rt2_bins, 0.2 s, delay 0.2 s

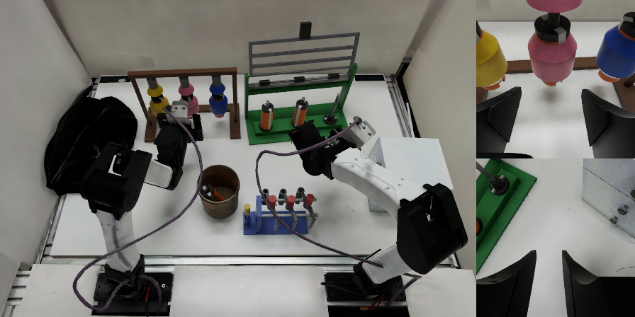R 331 -251 149, 61 -61 -50, -77 -62 -18, 29. L 487 194 108, 99 -7 -7, -7 -100 1, 73. Camera -178 14 954, 52 1 -85, 0 -100 -2

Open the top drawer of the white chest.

0 125 118 127 128 132 112 170 128 128 128 128 128 128 32
